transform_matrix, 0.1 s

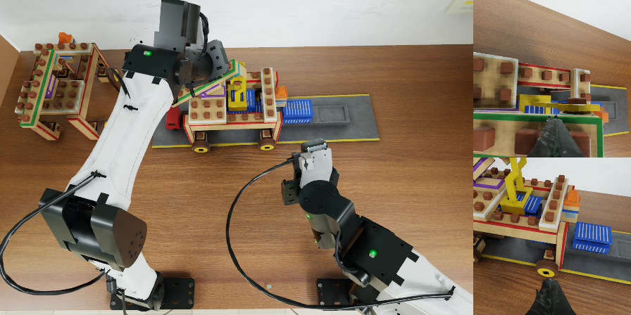R 271 -79 233, 89 19 -41, 21 -98 1, 0. L 485 79 263, 58 -39 -72, 3 -87 49, 0. Camera 60 36 785, 36 1 -93, 0 -100 -1
right matrix: 0.404 0.212 0.890 0.271 0.093 -0.977 0.191 -0.079 0.910 0.006 -0.415 0.233; gripper: 0.000
left matrix: 0.813 0.031 0.582 0.485 0.310 -0.869 -0.386 0.079 0.493 0.494 -0.716 0.263; gripper: 0.000

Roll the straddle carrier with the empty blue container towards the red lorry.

right matrix: 0.404 0.211 0.890 0.271 0.093 -0.977 0.190 -0.079 0.910 0.006 -0.414 0.233
left matrix: 0.804 0.043 0.593 0.483 0.316 -0.876 -0.365 0.081 0.504 0.480 -0.718 0.264
